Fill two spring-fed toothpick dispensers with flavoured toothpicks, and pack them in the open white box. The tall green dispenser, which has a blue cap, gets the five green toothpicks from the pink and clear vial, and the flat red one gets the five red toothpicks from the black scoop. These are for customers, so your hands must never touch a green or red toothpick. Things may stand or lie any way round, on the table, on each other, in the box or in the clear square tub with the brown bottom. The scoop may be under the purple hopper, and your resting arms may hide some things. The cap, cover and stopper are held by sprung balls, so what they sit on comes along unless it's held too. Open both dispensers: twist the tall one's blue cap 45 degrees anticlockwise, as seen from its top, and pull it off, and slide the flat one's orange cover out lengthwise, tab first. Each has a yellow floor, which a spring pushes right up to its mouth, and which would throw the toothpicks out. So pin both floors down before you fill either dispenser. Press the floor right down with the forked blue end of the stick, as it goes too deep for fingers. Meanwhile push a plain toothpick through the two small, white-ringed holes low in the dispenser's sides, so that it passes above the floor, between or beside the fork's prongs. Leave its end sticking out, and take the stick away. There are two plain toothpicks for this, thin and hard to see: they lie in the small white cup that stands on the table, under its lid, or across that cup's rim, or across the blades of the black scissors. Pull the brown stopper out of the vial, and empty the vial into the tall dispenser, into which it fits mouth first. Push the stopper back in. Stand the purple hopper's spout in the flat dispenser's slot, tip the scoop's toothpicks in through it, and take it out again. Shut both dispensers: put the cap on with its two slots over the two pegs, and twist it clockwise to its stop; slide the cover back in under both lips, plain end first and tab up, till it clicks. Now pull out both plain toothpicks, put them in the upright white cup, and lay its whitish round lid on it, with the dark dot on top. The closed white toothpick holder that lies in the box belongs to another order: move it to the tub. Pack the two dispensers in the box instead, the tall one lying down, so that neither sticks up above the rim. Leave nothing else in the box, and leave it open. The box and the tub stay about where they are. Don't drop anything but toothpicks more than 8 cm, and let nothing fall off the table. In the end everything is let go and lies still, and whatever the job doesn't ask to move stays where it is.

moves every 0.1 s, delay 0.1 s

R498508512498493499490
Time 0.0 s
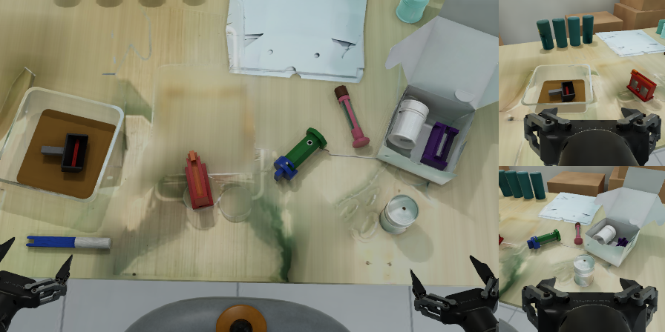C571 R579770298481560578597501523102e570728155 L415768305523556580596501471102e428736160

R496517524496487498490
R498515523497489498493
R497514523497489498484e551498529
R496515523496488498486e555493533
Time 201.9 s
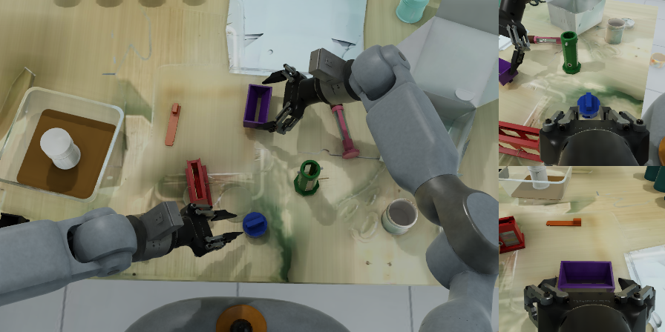C571 R503804384431571511515500599098e576724292 L496795319566570526535501406033e370701270

R499501499
hold
hold
hold
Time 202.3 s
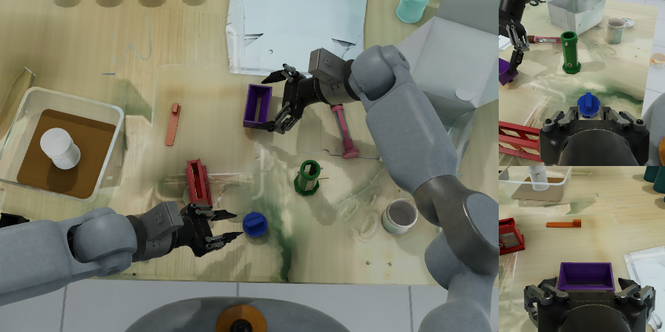C571 R503803383430571510515501599098e581723289 L496795319566570526535501406033e370701270

hold
R516484495
R531468490
R534459480502502501500
R524459469502502502500
R515469462502501502490
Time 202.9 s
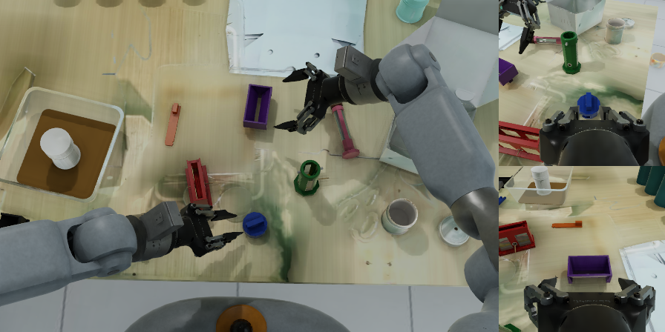C571 R515791376430571513518500598098e593722282 L496795319566570526535501406033e370701270

R513477467502501502490
R512480468501502502493
R508488480e517502478
R509491479501503502488e517505472
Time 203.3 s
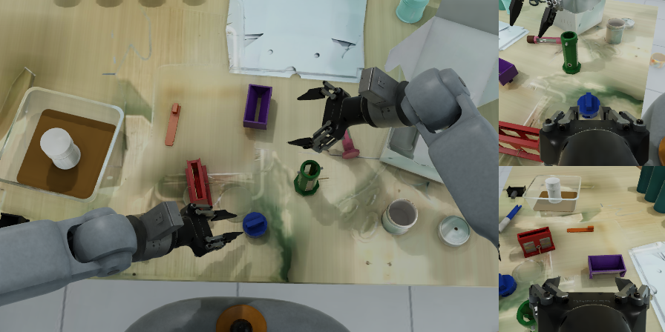C571 R520783364429569517522499598088e609721266 L496795319566570526535501406033e370701270

R511491473502506504488
R518491467502507504491
R510495476501504503500
R509498477501506504487
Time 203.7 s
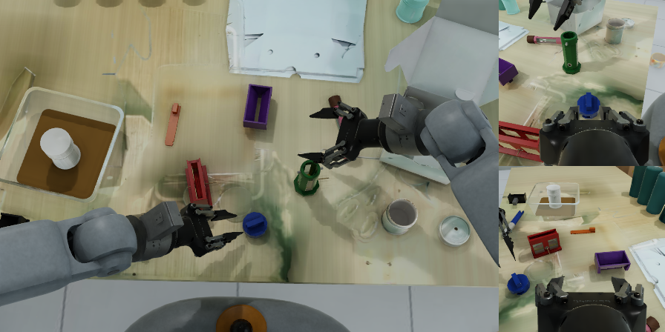C571 R526781356428565523529498596078e616720254 L496795319566570526535501406033e370701270

R512498472502510506487
R515502469502510505490
R513508469502511506487
R512511471503512507490
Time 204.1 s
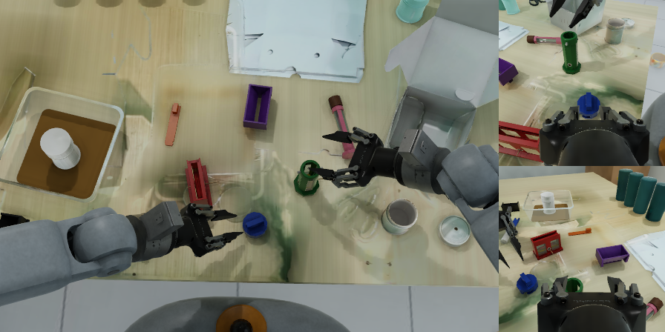C571 R531780348427557538545498590062e622717240 L496795319566570526535501406033e370701270

R510514474501508505493
R504516482500505503500
R502516491500504502500
R501517492500503502500e497508490
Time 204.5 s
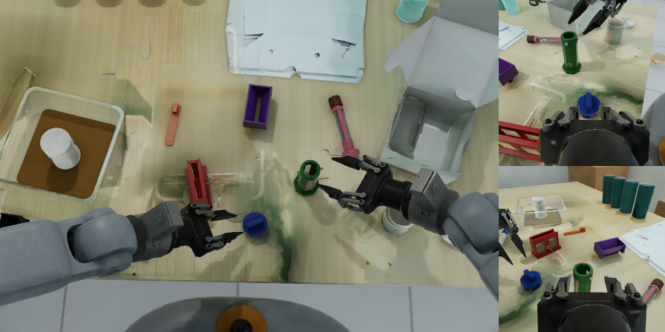C571 R534787341429553546553499585056e625715230 L496795319566570526535501406033e370701270

R502514494500502502500e497508491
R502511496500503502500
R502508498
R501507497
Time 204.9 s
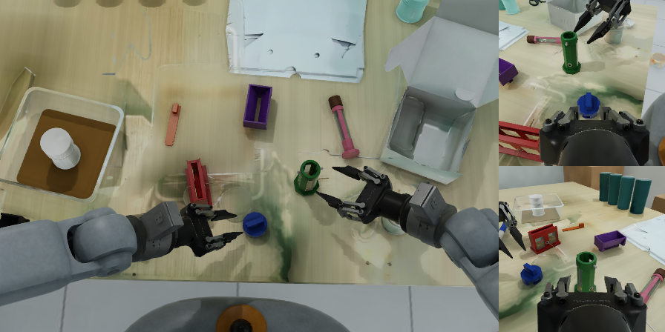C571 R535791339429552548556500583056e624717227 L496795319566570526535501406033e370701270

R501506498501501501500
R501507498
R500507497500502501500
R501506498
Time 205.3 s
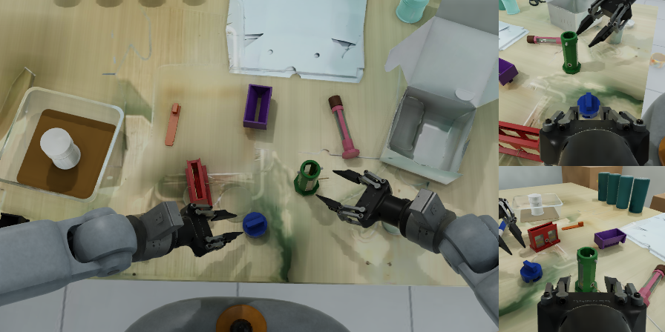C571 R535793338430551550557500582056e624718226 L496795319566570526535501406033e370701270

R500503497
hold
hold
hold
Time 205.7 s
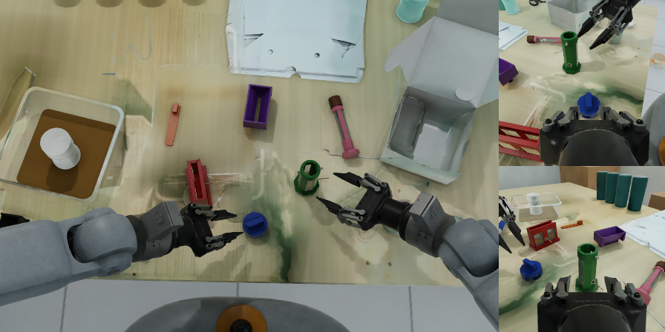C571 R535794338430550550558500582056e623719227 L496795319566570526535501406033e371702271

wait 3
R490506507 L507507503
R483511512 L513512505500499500500
R484510513 L512511503
R489507512 L508508502
R490507511 L506507504
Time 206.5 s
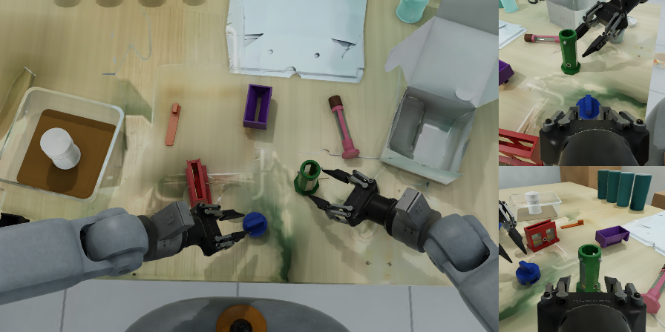C571 R530798342429550550558500582056e620724229 L500799321566570526536501407033e374705274

R490506509 L506507503
R492505508 L505505503
R496503505 L503503502
R499501503 L503503502
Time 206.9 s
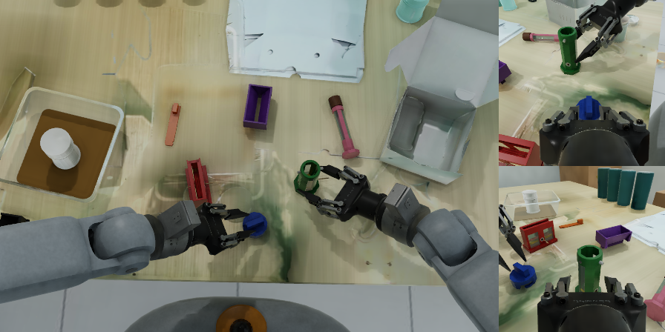C571 R526800344429550550558500582056e618727231 L502801322566570526536501407033e376707276

R501500502 L504503502
R501500502 L505504502
R500499502 L504504502
R500499502 L503504502
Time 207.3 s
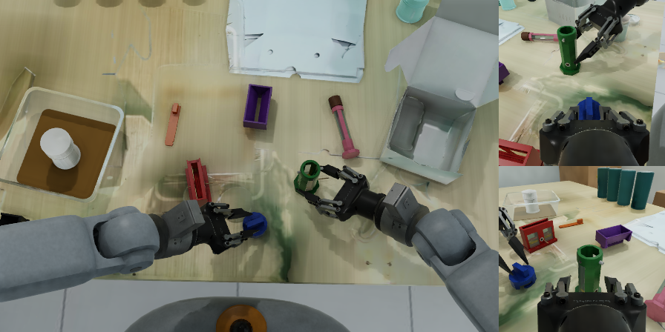C571 R527800344429550550558500582056e618728231 L503803322566570526536501407033e377708277

R500499502 L504504502
L503502501
R500499502500499500460 L501500501500499499467e500505497
R500500501500499500460 L500500501500499499467e499504496
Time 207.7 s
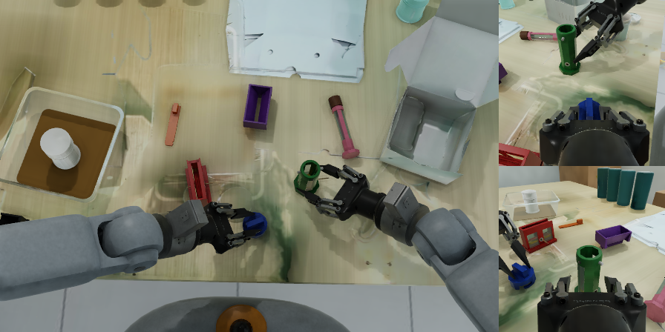C571 R527800344429550549557500582040e618728232 L505804323567570526537500407016e378709277

R501500501500500500460 L499500500500500500478
R500500500500500500467 L499500500500500501492
R500500500500500500466 L499500500500500500491
R500500500500500500466 L499500500500500500491
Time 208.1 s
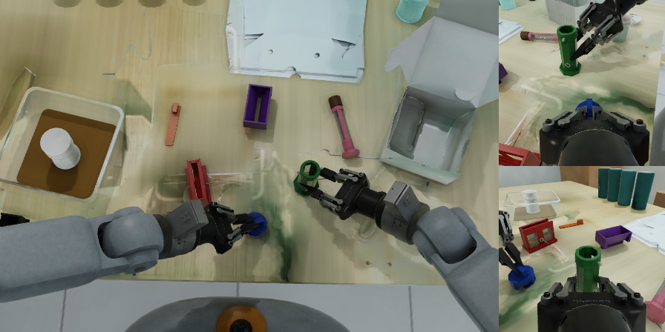C571 R527800344429550549557500582034e618728232 L505804323566570526537500407010e378709277

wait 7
L502479502500499500491
L504458504500497500491
L516446514502492499491
L524450518501488499491
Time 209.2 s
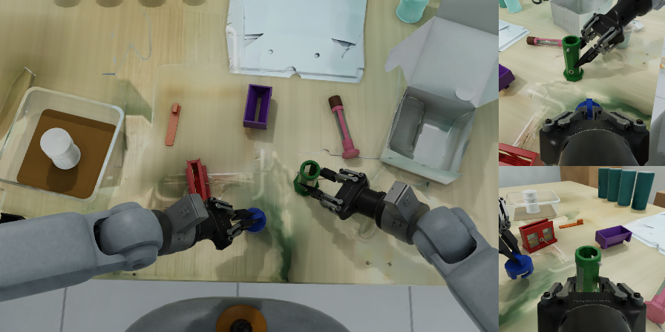C571 R527800344429550549557500582034e618728232 L506790326562571532546501411010e379708279

L531458518501486499491
L532462522501485499491
L533469520500485498491
L533472522501484499491
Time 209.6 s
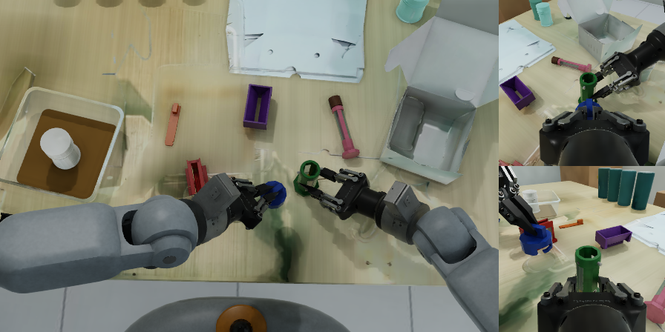C571 R527800344429550549557500582034e618728232 L517777335553571547565501424010e389712286

L529480519500485499491e540508529
L525485516500488499491e535500526
L516491516501491500491
L512495509500494500491
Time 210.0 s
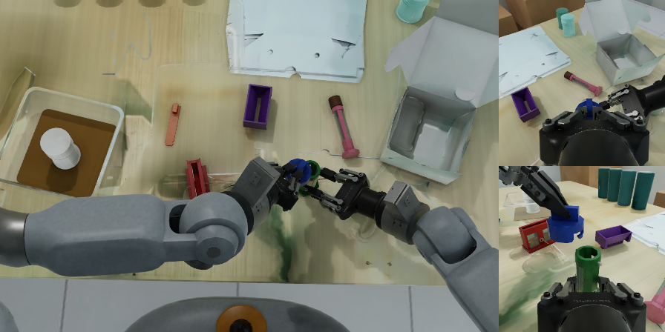C571 R527800344429550549557500582034e618728232 L525772341545571555576501435010e400715294

L508501507500495500491
L508506505500496499491e512496509
L506509503e510494508
L503507504500498501491
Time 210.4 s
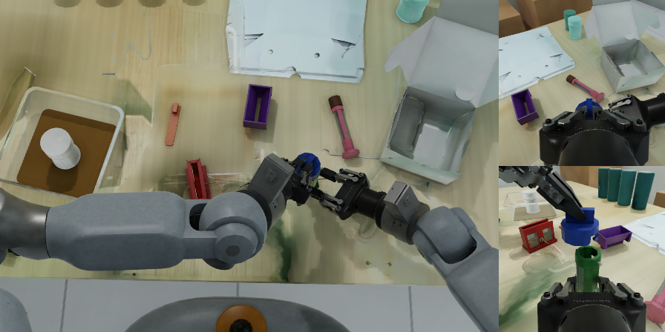C571 R527800344429550549557500582034e618728232 L528774343543570556579500439010e405715297

L504505504
L505505502500498500491
L503506501
L504506501500498500491
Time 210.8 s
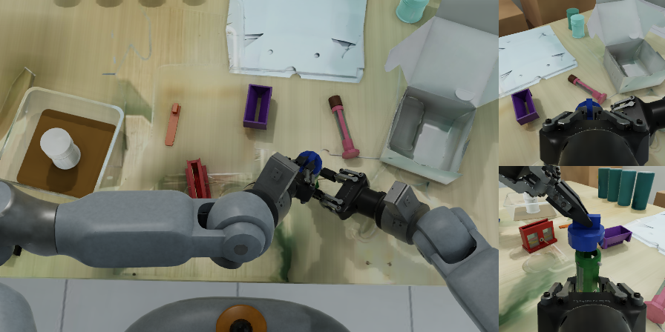C571 R527800344429550549557500582034e618728232 L529775344541570558581501441010e408715298

L504505502
L503503500e504498503
Le502496503
hold
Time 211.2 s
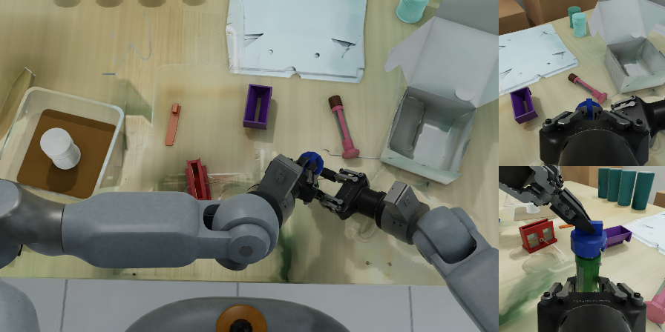C571 R527800344429550549557500582034e618728232 L529777345540570559582501442010e409716298

hold
hold
hold
hold
hold
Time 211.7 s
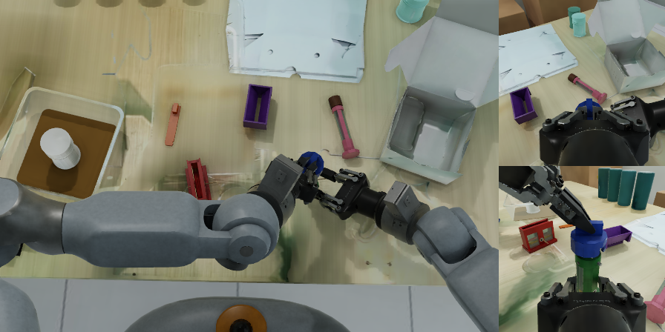C571 R527800344429550549557500582034e618728232 L530777345541570558581501442010e409715299

hold
L500502500
L501504500501501499491
L500505500
L498506499
L498505500
L499505501
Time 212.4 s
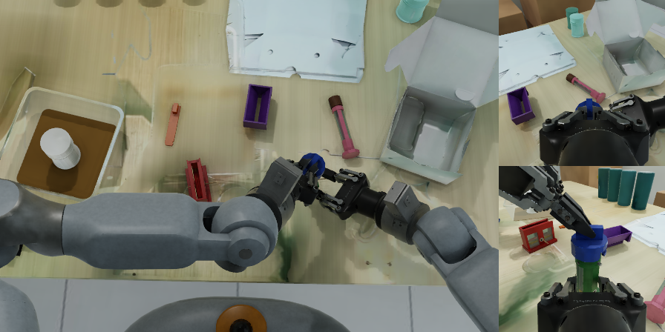C571 R527800344429550549557500582034e618728232 L530778344542569559581501441010e409716298

L499505500
L499505500
L499505500
L499506500
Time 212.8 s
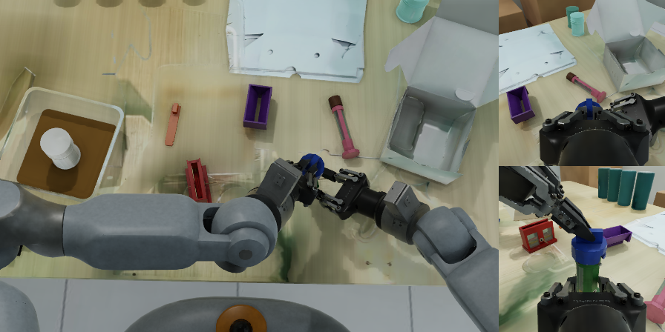C571 R527800344429550549557500582034e618728232 L530780345542569559581501441010e409716298

L499504500
L499503500
L499503500
L499503500
L499502500
L499502500
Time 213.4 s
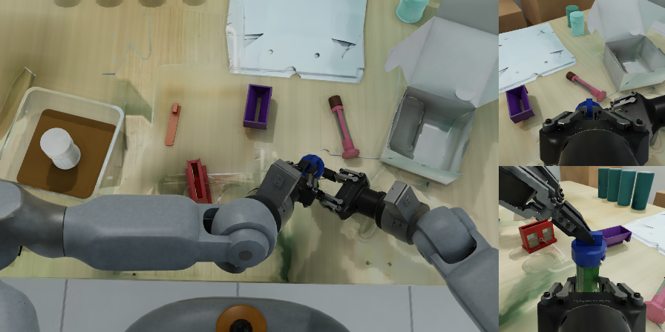C571 R527800344429550549557500582034e618728232 L530781344542569558581500441010e409717298

hold
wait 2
L500503501
L500505501
L500504501
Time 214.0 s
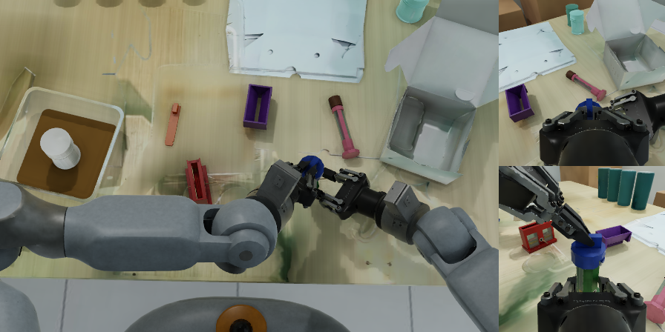C571 R527800344429550549557500582034e618728232 L530782344542570558581501441010e409717298

L500503501
L500504501
L500503500500509500491
L500502500500517500491
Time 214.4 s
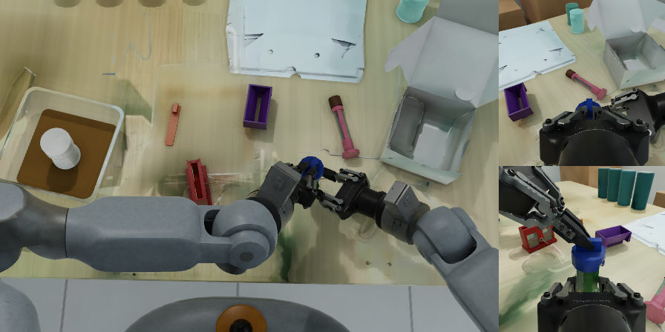C571 R527800345429550550557500582034e618728232 L531783345547569555576500435010e406715297

R498500499 L498502499500519500491
L498502499500518501491
L498502499500518501491
L498502499500519501491
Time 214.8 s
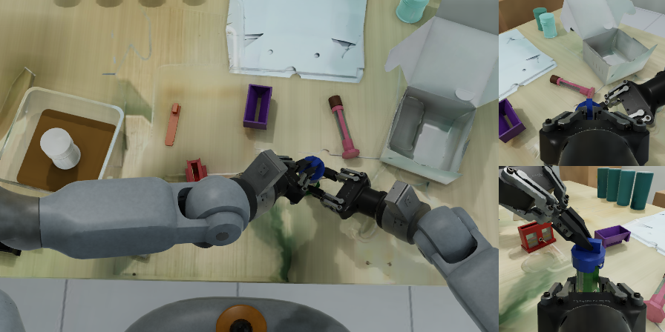C571 R527800345429550550557500582034e618728232 L531783344559569543558501419010e401708297

L498502499500519501491
L498502500499519501491
L498502500499519501491
L498501500500519501491
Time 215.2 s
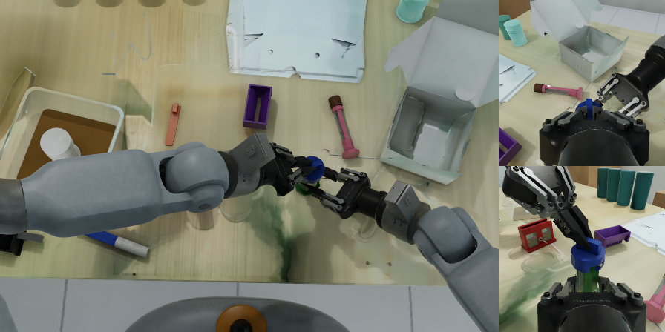C571 R527800345429550550557500582034e618728232 L531783344568569524533501406010e399700299

L498501500500519501491
L499501500500519501491
L499501501500510500491
hold
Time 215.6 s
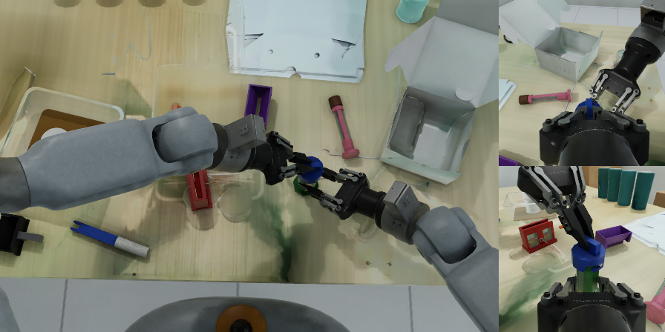C571 R527800344429550549557500582034e618728232 L531783343572569508510501401010e401695301

hold
hold
R501500500500500500515 L500501500500500500516
R501500500500500500515 L500501500500500500516
R501500500500500500513 L500501500500500500514
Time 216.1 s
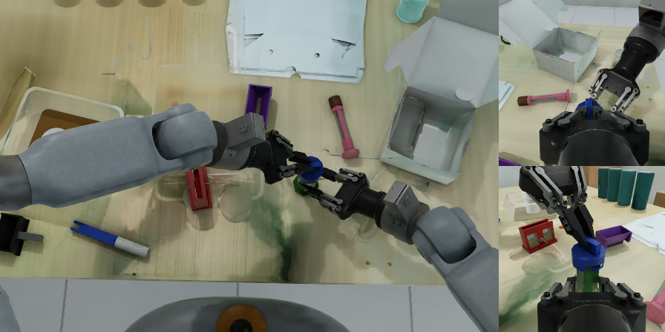C571 R526800344429550549557501582045e618728232 L530783344572569508510501401023e401694302

R503500503501501500505
R503500503
R503501502
R504501502
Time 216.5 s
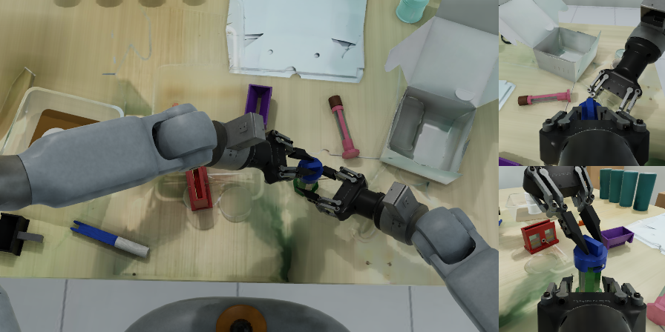C571 R526800344428550549557500582048e619725231 L530783344572569508510501401025e399693300

R518487490 L482488501500498501506
R532474478500500500500 L463475502499495501506
R526469475500496499507 L462482509499490501500
R510471476500494499507 L475496511499488502500
R501469478500493500505 L481505508498488502500
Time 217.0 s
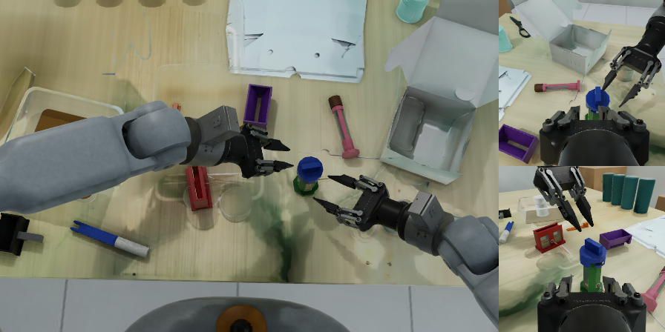C571 R533789334426550545552501585053e625716226 L518778347568571515522500402030e392691296

R502480487500496499500 L488502506498493501500e492505493
R495481491501493499513 L486503508498492501500
R486477487500489499513 L481504513498488501500
R486473490501489498510 L477507512498487502500
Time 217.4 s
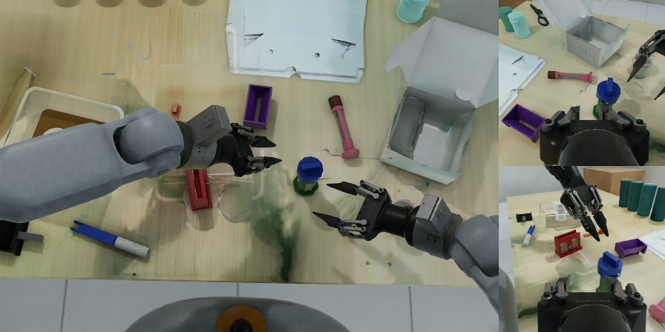C571 R530781326421551535541502591064e627711226 L511780351564573523536498407030e388693293

R479480501501488497514e493517513 L478507512498487502500
R471489509501486497512e484533525 L477506513498486502500
R473490515501490499509 L479505511498488501500e495496496
R476498518501492498513 L482505510498489501500e497494498
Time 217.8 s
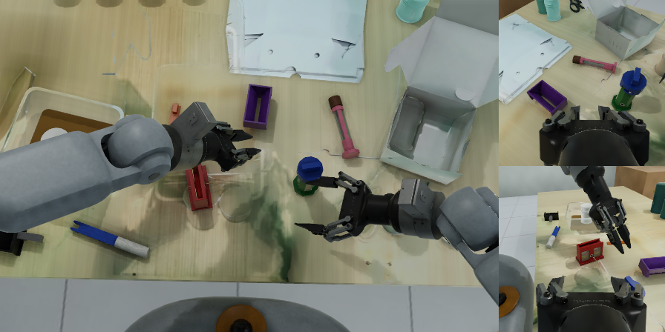C571 R518776326418554518522501598079e622719235 L501784356556576533555496416030e385694290

R474505519501491496511 L480506512498488502500
R469507520501490497507 L478506512498488502500
R481503517501494498500 L486504506498492501500
R482507516500495497513 L487503507498492501500
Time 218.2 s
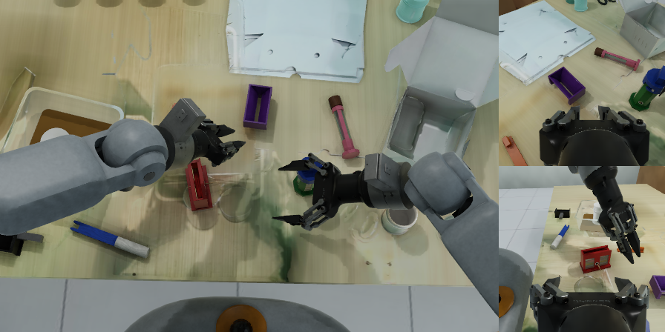C571 R508779331419558508509500600089e614727248 L494786360549578539566496425030e384693290

R478513516500493496513 L483504510498490502500e500495501
R470514517500492496510 L479506513498488502500e500494502
R483509514500495497500e479511523 L485504510499492501500
R483511514501495497500e478510522 L487504509499492501500
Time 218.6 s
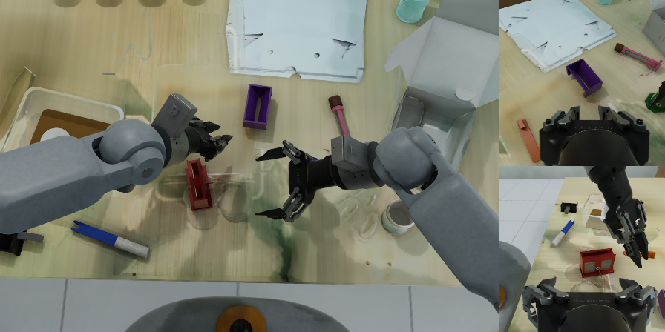C571 R498785334421562499498500600101e605731260 L487789364541580543576496435030e384693290

R479516517501494496500 L482505511499489502500
R472518516500493496500 L480506513498488502500
R483511513500496497500 L488503508499492501500e502495503
R485514512501496497500 L487503509499492501500e503495503
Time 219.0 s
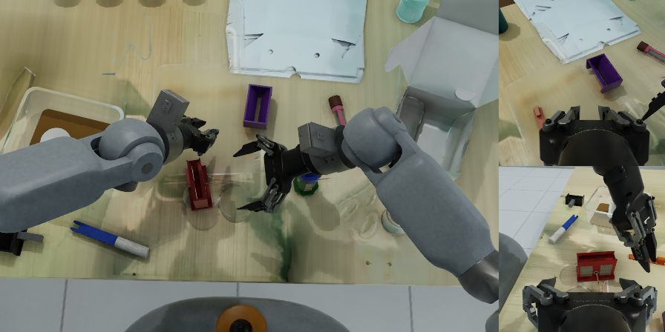C571 R490790338424565492490500600101e596734269 L481791368534582547584496446030e385694290

R482521514501495495500 L483505510498490502500
R475524514500493495500 L479506514498488502500
R484514512500496497500 L488503510499492501500
R496505509 L485504511499490501500
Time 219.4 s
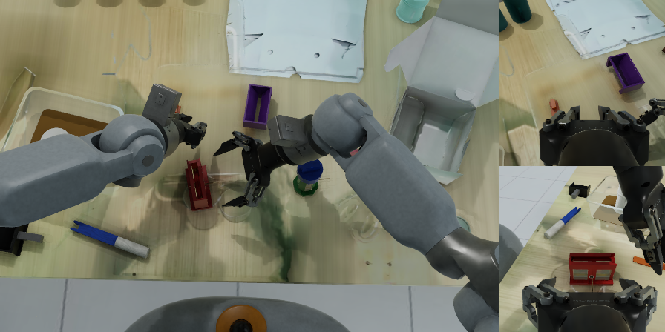C571 R481798341429569486481500598101e587734276 L474793372524584549591498459030e386694291

R503501506 L481505512499488501500
R503501504 L480506512498488501500
R503500504 L489503507499493501500
R502500503 L493501507500495501500
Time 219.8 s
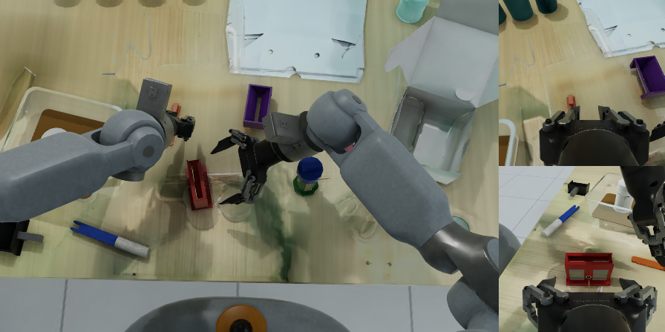C571 R482798342429569487482500598101e586734278 L468795375516585550596499471030e387695292

R501500503 L492502507499494500500
R501500503 L491502507499494500500
R501499502 L492501507499495500500
R501499502 L494501505499496500500
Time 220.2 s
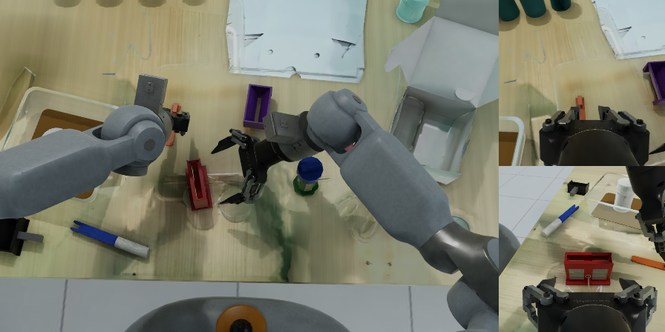C571 R482798342429570487482500598101e586734278 L464797377511586550598500479030e388696292

R501499502 L495500505500496501500
R501499502 L496501504500497500500
R501499502 L497501503500497500500
R501499502 L494501503499496500500
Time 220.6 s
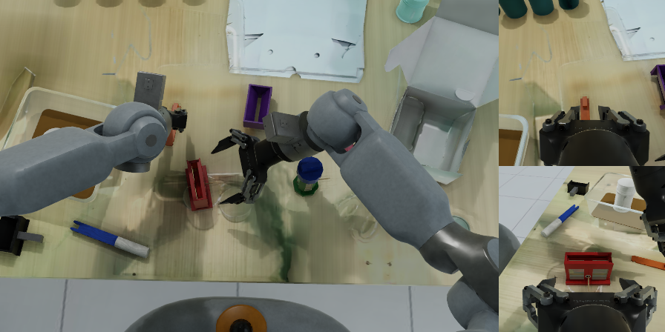C571 R482798342429570487482500598101e586734278 L462798378508586550599501483030e389696293

L497500503
Re503496502 L499499503
Re503496502
hold
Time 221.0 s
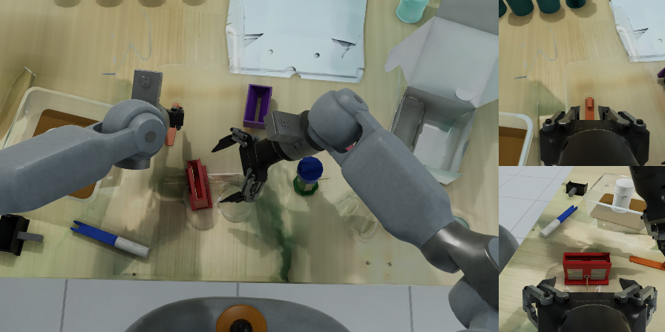C571 R482798343429570488483500598101e586734278 L461798379507586550599501485030e389696293

hold
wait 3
R492507499 L501508505
R487512498 L502515510501501500500
R485515496 L501517511
